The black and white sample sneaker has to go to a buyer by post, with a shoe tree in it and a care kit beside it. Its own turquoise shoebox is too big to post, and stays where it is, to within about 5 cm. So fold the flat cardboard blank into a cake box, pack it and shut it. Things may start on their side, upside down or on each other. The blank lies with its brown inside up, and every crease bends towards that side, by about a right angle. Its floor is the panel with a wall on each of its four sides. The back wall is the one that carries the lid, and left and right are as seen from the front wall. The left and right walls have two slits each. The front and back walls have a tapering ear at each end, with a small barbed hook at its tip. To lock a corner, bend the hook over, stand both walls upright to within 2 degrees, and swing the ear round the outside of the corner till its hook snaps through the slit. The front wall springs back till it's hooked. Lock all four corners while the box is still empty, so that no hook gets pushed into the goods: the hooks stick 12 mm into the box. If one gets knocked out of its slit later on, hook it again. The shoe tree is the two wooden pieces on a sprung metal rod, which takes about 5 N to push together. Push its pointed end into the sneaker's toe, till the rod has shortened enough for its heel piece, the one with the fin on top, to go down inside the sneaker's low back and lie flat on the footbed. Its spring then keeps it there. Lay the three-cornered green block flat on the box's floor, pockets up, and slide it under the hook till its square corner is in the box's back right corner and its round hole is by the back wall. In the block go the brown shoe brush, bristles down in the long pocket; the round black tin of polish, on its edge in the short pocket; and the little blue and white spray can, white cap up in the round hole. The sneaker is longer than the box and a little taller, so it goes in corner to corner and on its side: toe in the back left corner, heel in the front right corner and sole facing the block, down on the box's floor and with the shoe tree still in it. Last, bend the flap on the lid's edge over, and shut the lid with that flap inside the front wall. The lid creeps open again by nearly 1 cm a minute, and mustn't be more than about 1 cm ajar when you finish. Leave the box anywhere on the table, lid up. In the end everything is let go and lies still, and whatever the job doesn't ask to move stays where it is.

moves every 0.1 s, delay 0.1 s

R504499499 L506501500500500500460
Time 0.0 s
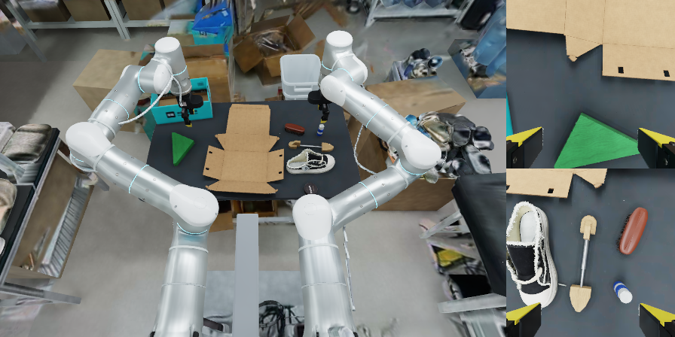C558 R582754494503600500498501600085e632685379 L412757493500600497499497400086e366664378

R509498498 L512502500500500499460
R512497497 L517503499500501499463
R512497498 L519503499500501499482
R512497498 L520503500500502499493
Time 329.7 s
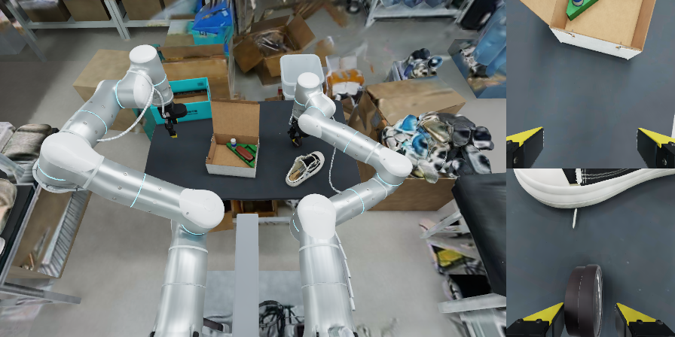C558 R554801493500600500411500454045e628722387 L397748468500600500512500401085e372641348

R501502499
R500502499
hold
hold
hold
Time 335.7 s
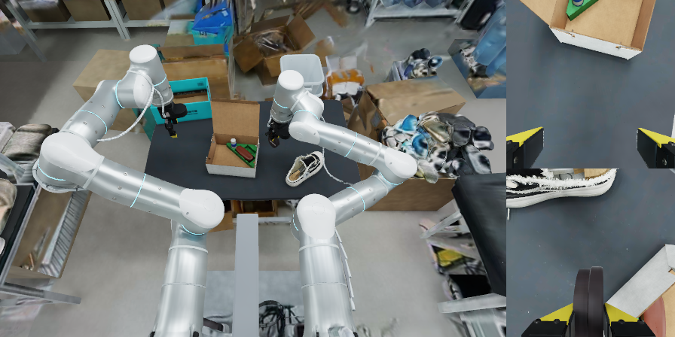C558 R519772471490599511420498440024e629717387 L397748468500600500512500401085e372641348

R484501496501497501490
R487500497
R487500499501498501490
R485500501
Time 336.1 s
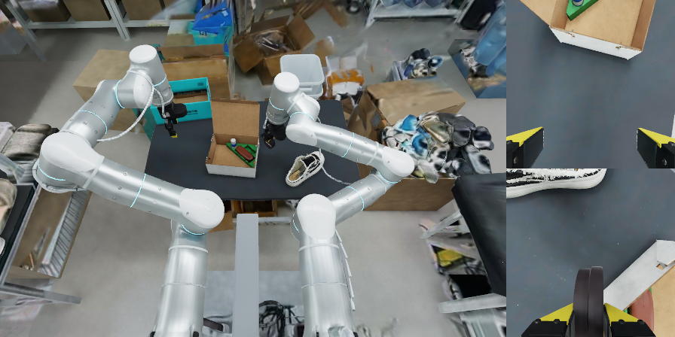C558 R513772470488599512421498438024e627718390 L397748468500600500512500401085e372641348

R484501500501498501490
R484500500
R485500500501498501490
R484500501502498501490
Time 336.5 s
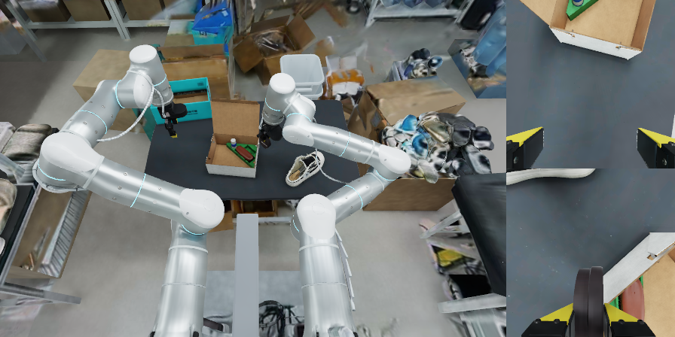C558 R508772470487598513422498437024e625718392 L397748468500600500512500401085e372641348

R484501501502498501490
R486501499
R487501501500498500490
R486500504
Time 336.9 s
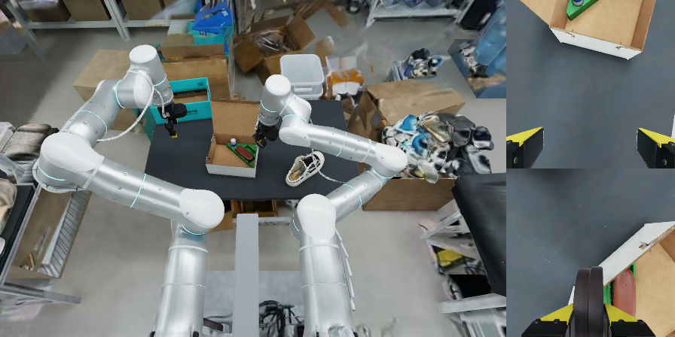C558 R502772470485598515424499435024e623719395 L397748468500600500512500401085e372641348

R486500507501499501490
R486500508502499501490
R487501507
R486501506500499500490
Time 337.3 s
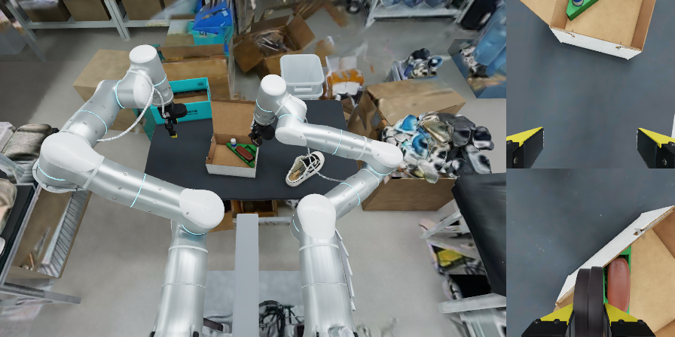C558 R496772472484597516426499433024e620719399 L397748468500600500512500401085e372641348

R486500508501498501490
R489500507
R491505506
R490508507501499500490
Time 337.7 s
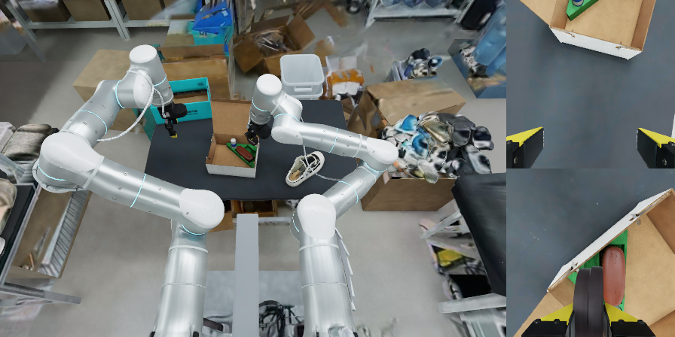C558 R491772474483597517427499432024e617719402 L397748468500600500512500401085e372641348

R490510507
R491511506
R491510507500499501490
R492509507
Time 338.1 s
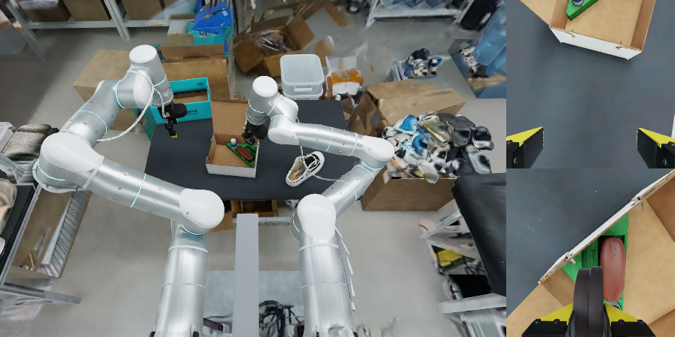C558 R487775477482597518428500430024e615720405 L397748468500600500512500401085e372641348

R494508506
R497508504
R500509503
R502509502
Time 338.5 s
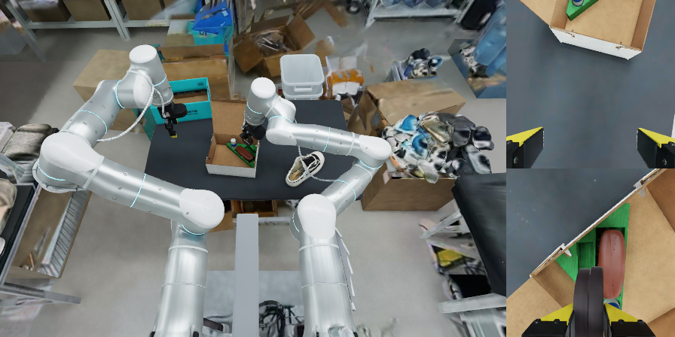C558 R485778478482597518429499430024e613720406 L397748468500600500512500401085e372641348

R503509501
R502508501
R502507501
R501506500
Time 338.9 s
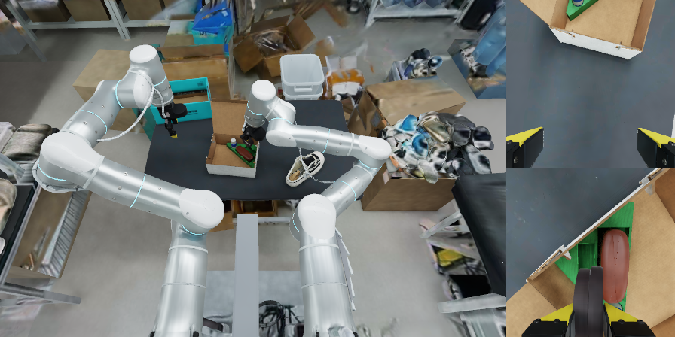C558 R485781479482597518428499430024e614721406 L397748468500600500512500401085e372641348

R501505500
R501505500e503496498
R501504500e503496499
R502504500
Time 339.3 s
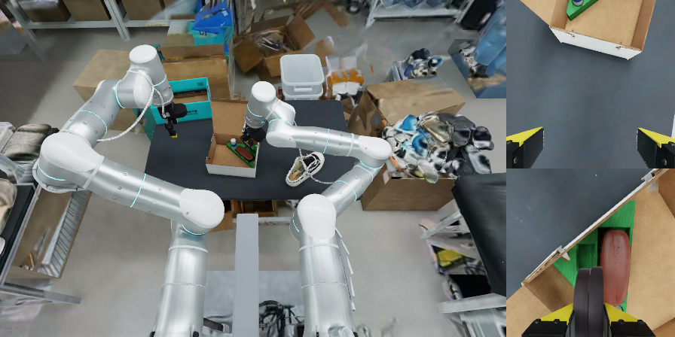C558 R485783479482597518429499430024e614721405 L397748468500600500512500401085e372641348

R502504500
R502504501
R502504501
R501504501
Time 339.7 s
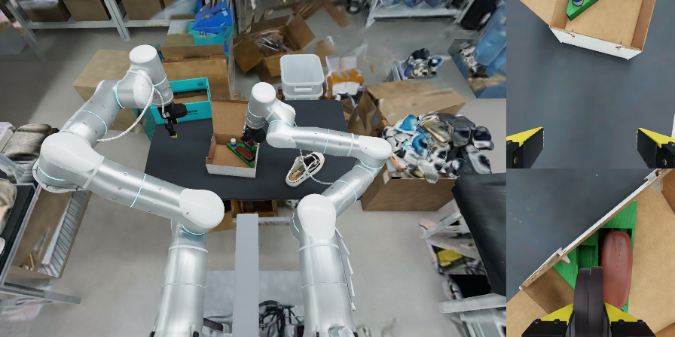C558 R485784479482597518428499430024e614720405 L397748468500600500512500401085e372641348

R502504501
R502504500
R502503501
R501503500
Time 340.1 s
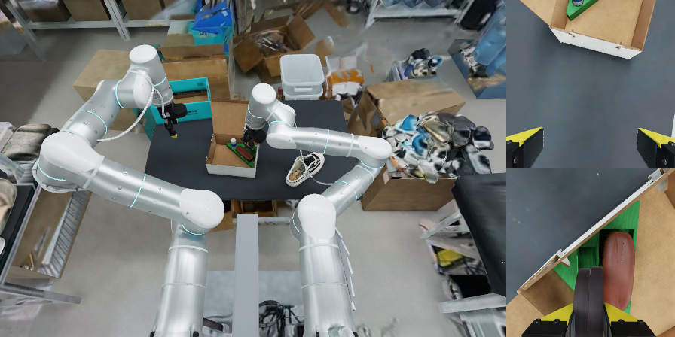C558 R486786479482597518428499430024e614720405 L397748468500600500512500401085e372641348

R501503500
R501503500
hold
hold
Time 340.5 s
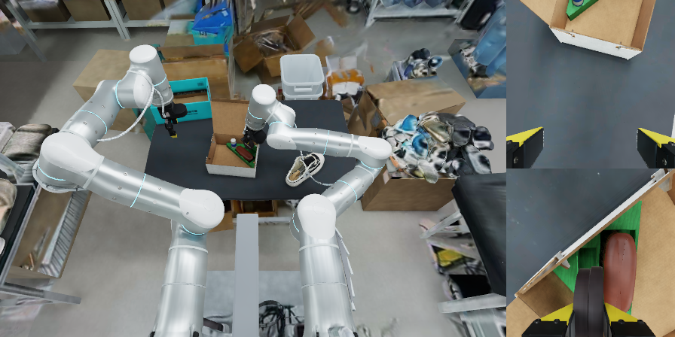C558 R486787479482597518428499430024e615720405 L397748468500600500512500401085e372641348

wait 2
R501504501501500501490
R501509501502499501490
R503513499
R503512498
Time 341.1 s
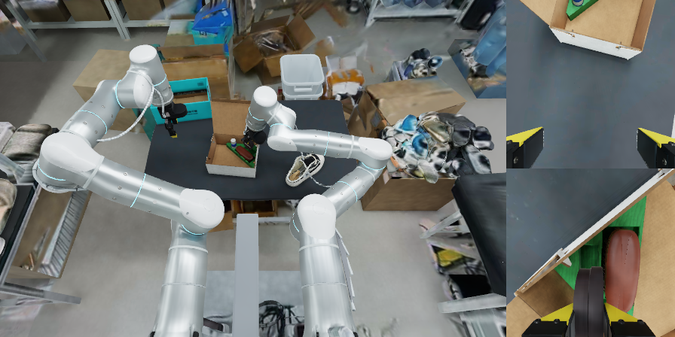C558 R486789480481596520429500430024e615721404 L397748468500600500512500401085e372641348

R502509499
R503508499
R503508499
R502507499
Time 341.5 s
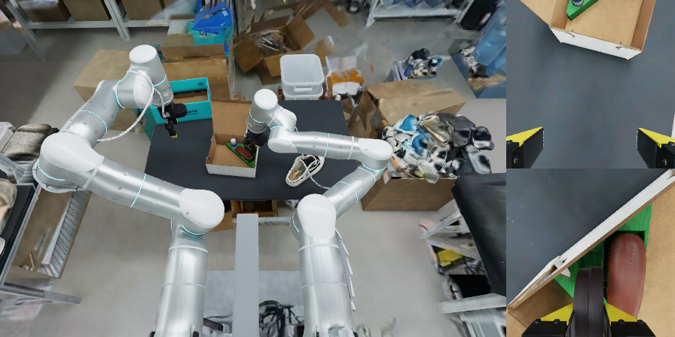C558 R487792479481596519429500430024e616722403 L397748468500600500512500401085e372641348

R502507499
R501506499
R501506499
R501506498
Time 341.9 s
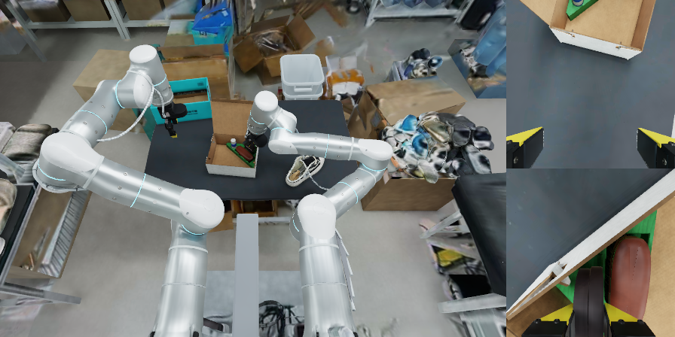C558 R487794479481596520429500430024e616722403 L397748468500600500512500401085e372641348

R502507498
R501506498
R500503499
R500503499
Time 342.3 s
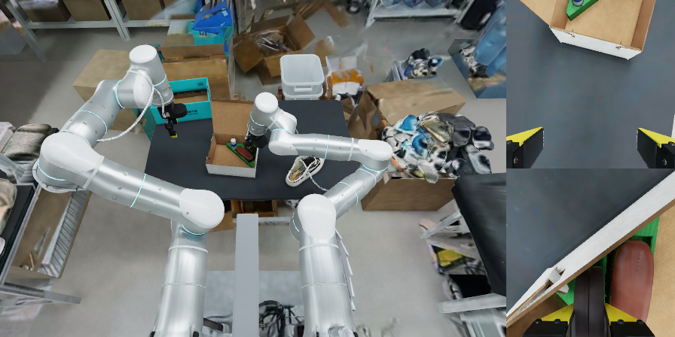C558 R487796479481596519429500430023e617722402 L397748468500600500512500401085e372641348

R500503499
R500504499
R500504500
R500504500
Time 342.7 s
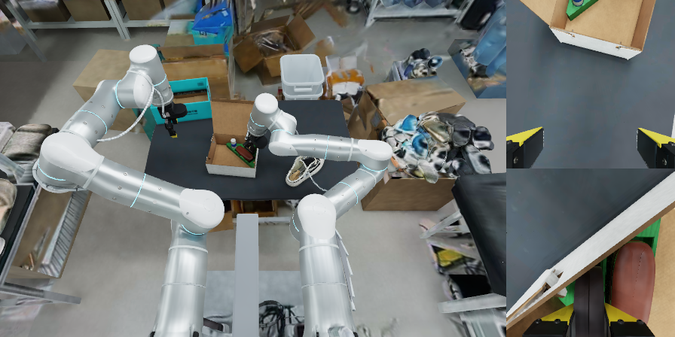C558 R487797479481596519429500430023e617722402 L397748468500600500512500401085e372641348

R501504500
R501504500
R501504500
R501504501
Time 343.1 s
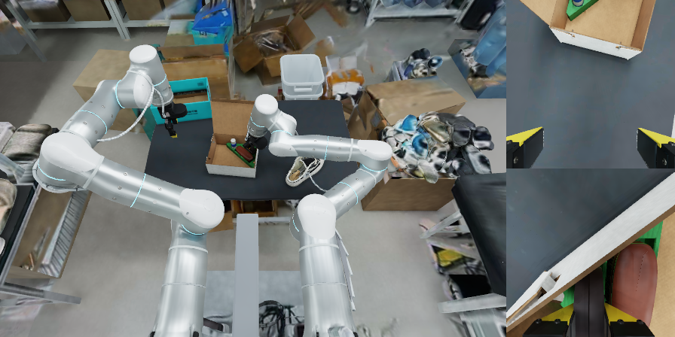C558 R487798478481596519429500429023e617723402 L397748468500600500512500401085e372641348

R501503501
R501502501500500501514
R501501501500500501509
R502501500500500500507
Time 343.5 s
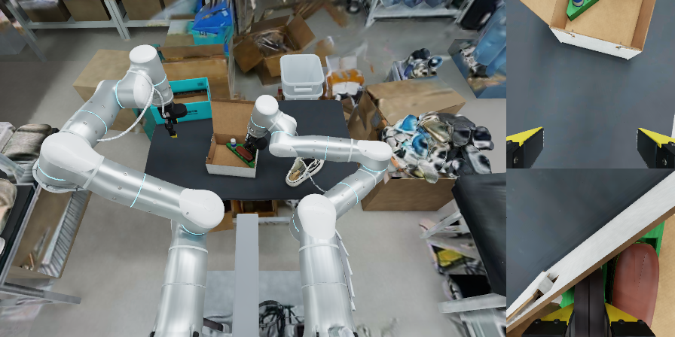C558 R487799479480596519429499429028e617723402 L397748468500600500512500401085e372641348

hold
hold
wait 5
R501494499
R502489498
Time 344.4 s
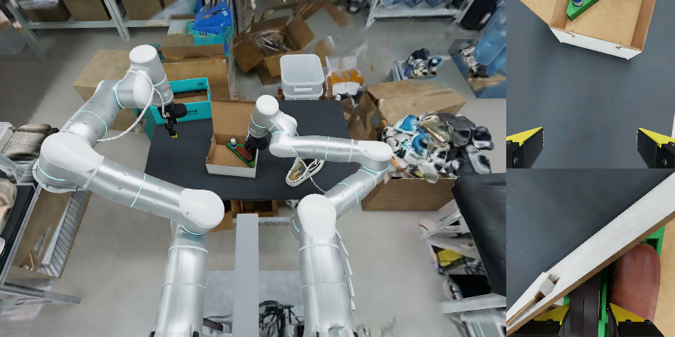C558 R488799478480596519429500429032e617723402 L397748468500600500512500401085e372641348

R501482499
R501481500
R501481500
R501481499
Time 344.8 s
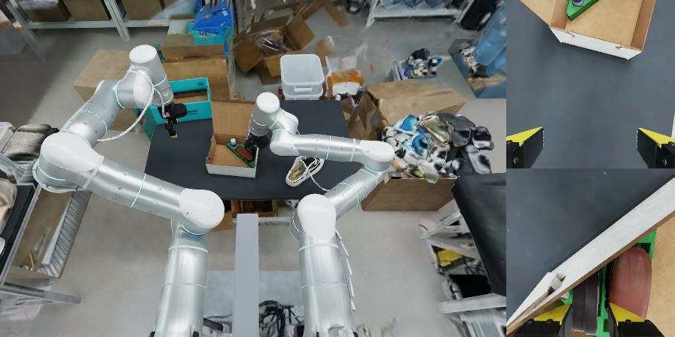C558 R489794477481596519429500429032e618722401 L397748468500600500512500401085e372641348

R501481499
R501481500
R501481500
R501481500
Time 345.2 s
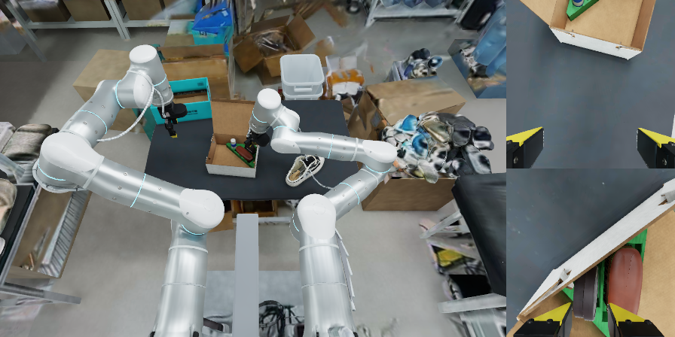C558 R490788476481596519429500429032e619721400 L397748468500600500512500401085e372641348

R501481500
R502481500
R502481500
R501482500
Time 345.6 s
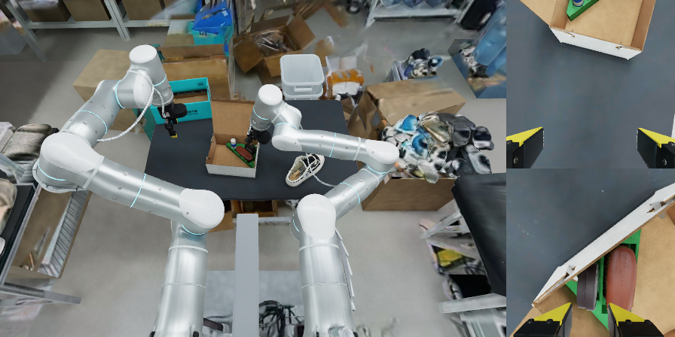C558 R491783476481596519429500429032e620719400 L397748468500600500512500401085e372641348

R505486498
R509489496
R512491495500501500500
R512490495
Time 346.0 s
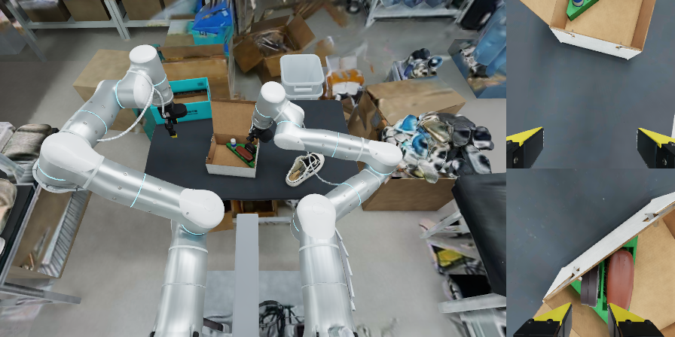C558 R493778474481596519429500429032e621719397 L397748468500600500512500401085e372641348

R512490495500500500500
R512490495
R512490496
R510491496
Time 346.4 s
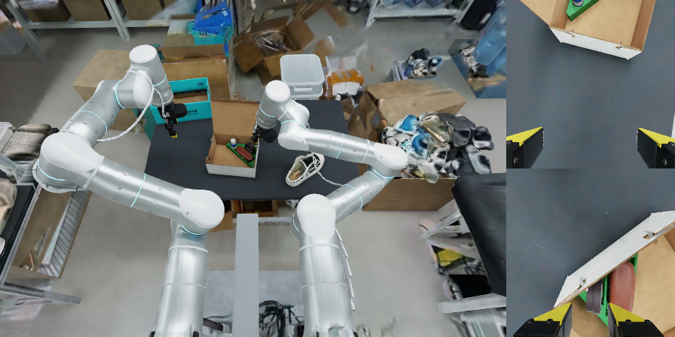C558 R498776472481596518429500429032e624718394 L397748468500600500512500401085e372641348

R511493496500500499500
R512494494e506492493
R512493495499500499500
R513493495
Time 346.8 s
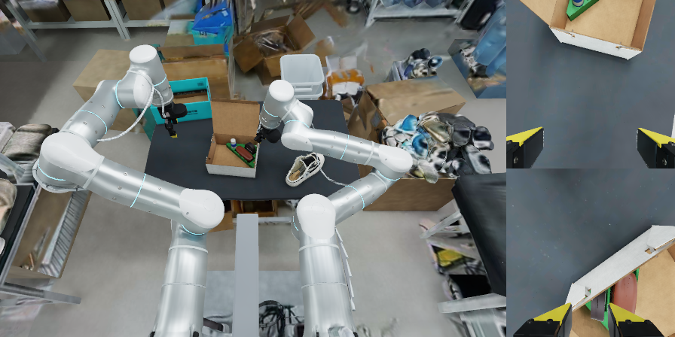C558 R503774470483597517430500429032e627716390 L397748468500600500512500401085e372641348

R513493496499500499500
R514494495
R512493495500499499500
R512494495
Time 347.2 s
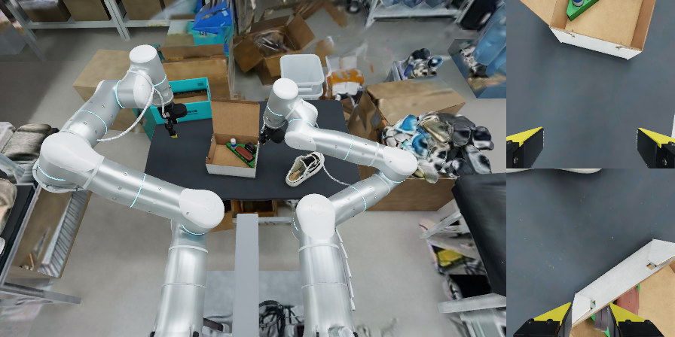C558 R508773467484598515430500429032e629714387 L397748468500600500512500401085e372641348

R512494495499500499500
R513495494
R513494496
R514494495500500499500
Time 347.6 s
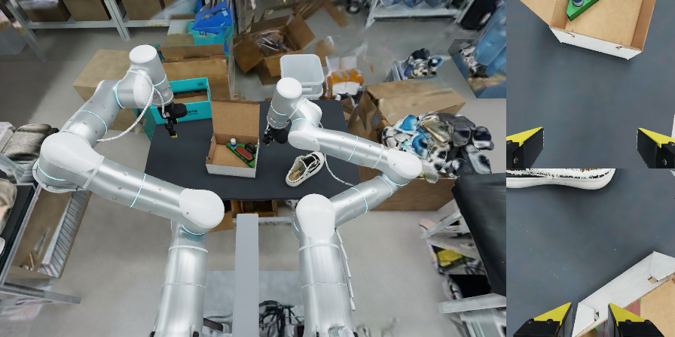C558 R513772465486598514431500428032e631713384 L397748468500600500512500401085e372641348

R514495494
R512494495499500499500
R513495494
R512494496
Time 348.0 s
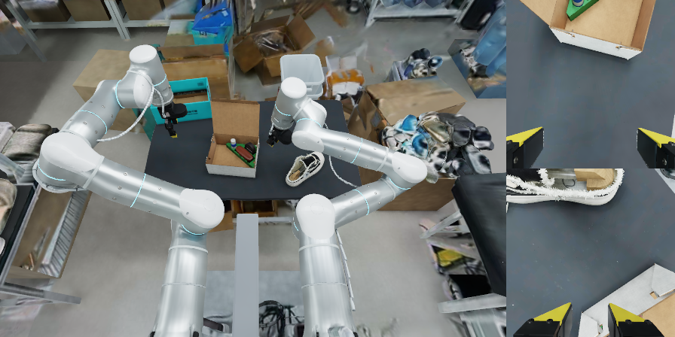C558 R518771462487598512431500428032e633712380 L397748468500600500512500401085e372641348

R513495495500500500500
R513495494499499499500
R513495495
R513494496
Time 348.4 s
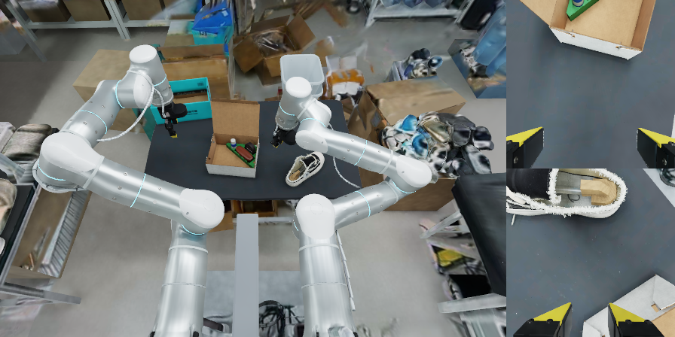C558 R523770460488599511432500427032e635712376 L397748468500600500512500401085e372641348

R514495494500501499500
R514495494
R513495495499500499500
R512495495
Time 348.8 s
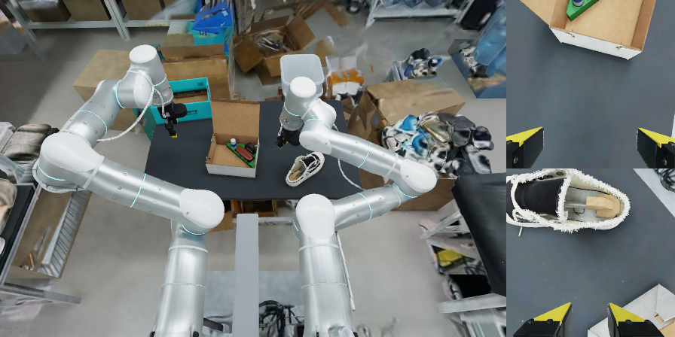C558 R529769458490599511431501427032e637711371 L397748468500600500512500401085e372641348

R512494496
R514494496500500500500
R514495494
R513495495500500499500
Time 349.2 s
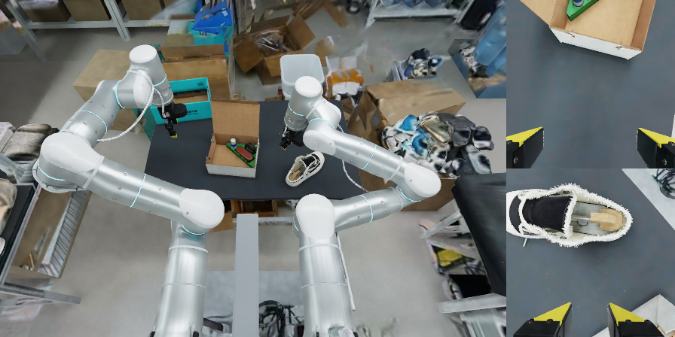C558 R535768455491599509432500427032e639710366 L397748468500600500512500401085e372641348

R513495494
R513495494499500499500
R514495494
R513495496
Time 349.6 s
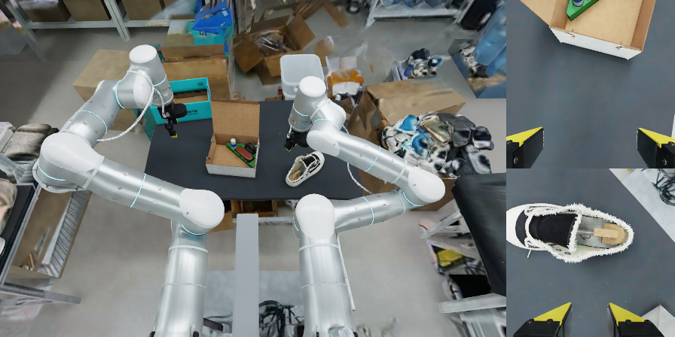C558 R539767452492599507432500426032e640709362 L397748468500600500512500401085e372641348

R514495496500500500500
R513496494499500499500
R513495495
R513495495500500499500e502503491
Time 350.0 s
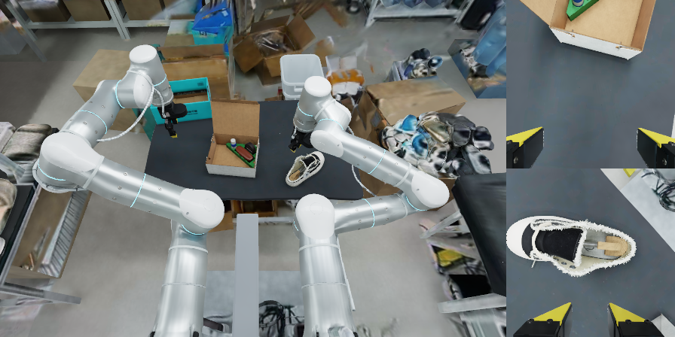C558 R545766450493600506433500426032e641709357 L397748468500600500512500401085e372641348

R514495495e502504490
R511495495499500500500
R513495495
R513495496500500499500
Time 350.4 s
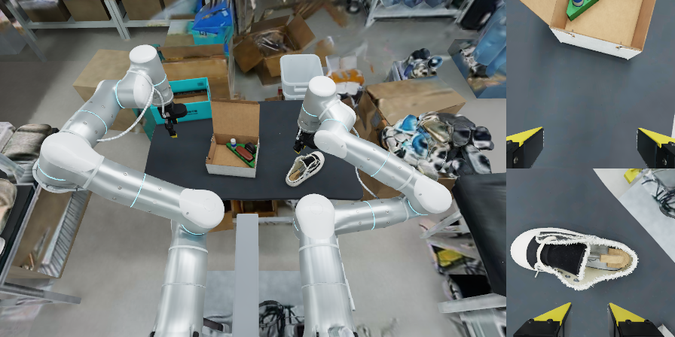C558 R550765447495600505433500425032e642709353 L397748468500600500512500401085e372641348

R514495496
R513495495499500499500
R514495494
R514494496499500499500
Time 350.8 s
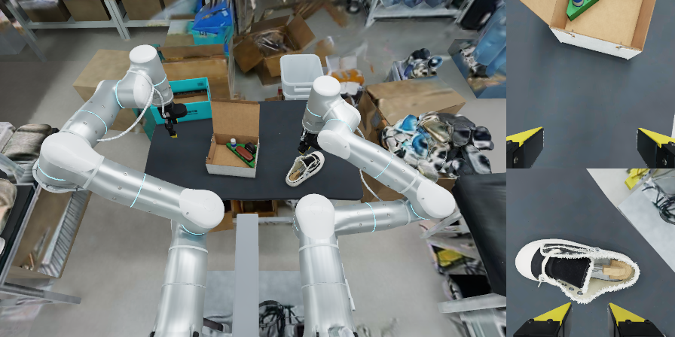C558 R556764444496600503434500425032e643708349 L397748468500600500512500401085e372641348

R515494496
R514495497500500499500e501503493
R515495496499500499500e500504493
R512495496
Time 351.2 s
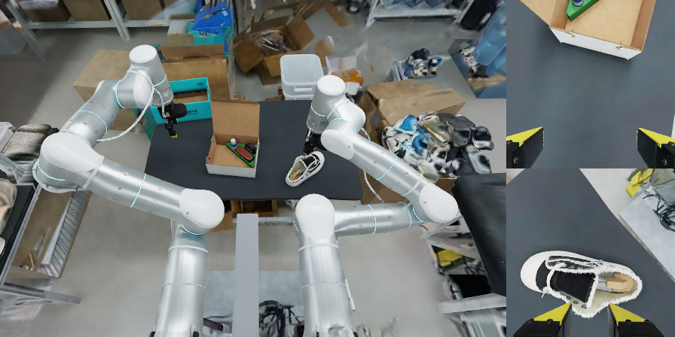C558 R561763442498600501435500424032e643708346 L397748468500600500512500401085e372641348

R508495500
R507496499
R508496497500501500500
R510496497
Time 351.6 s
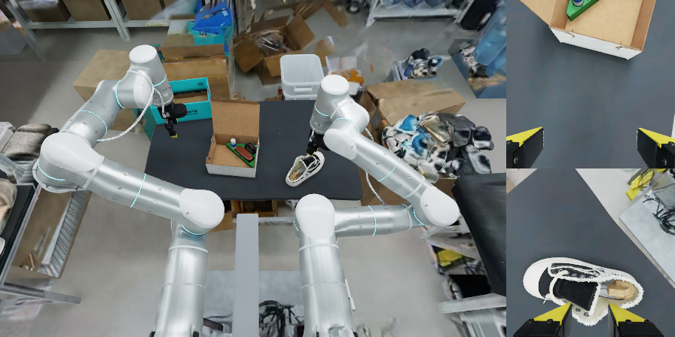C558 R565762440499600501435500424032e643708343 L397748468500600500512500401085e372641348

R509496498
R508497497
R507497498
R506497498500500500500e500505498
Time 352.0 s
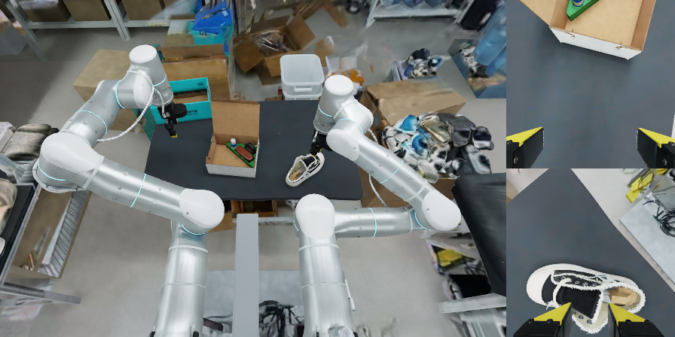C558 R568761439499600501434500425032e644708340 L397748468500600500512500401085e372641348

R505497498e500506499
R503496499
R504496500
R505497500
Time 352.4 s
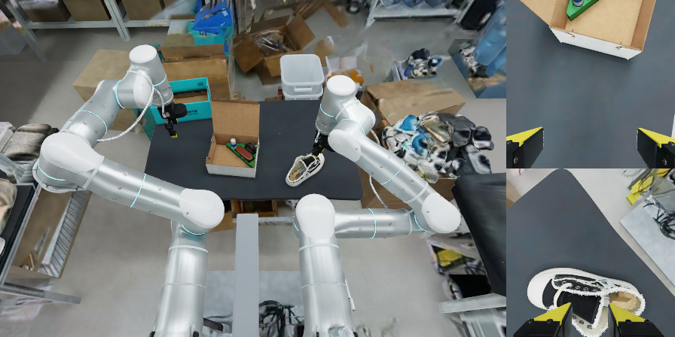C558 R570761438500600500435500424032e644710339 L397748468500600500512500401085e372641348

R504498499
R503498499
R503498500
R503498500
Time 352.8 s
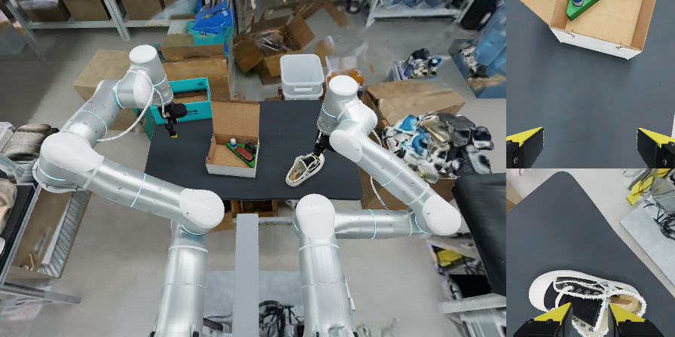C558 R572760437500600500435500424032e644710337 L397748468500600500512500401085e372641348

R503498499
R503497499e500505502
R503497500500500500500e500506503
R502497501
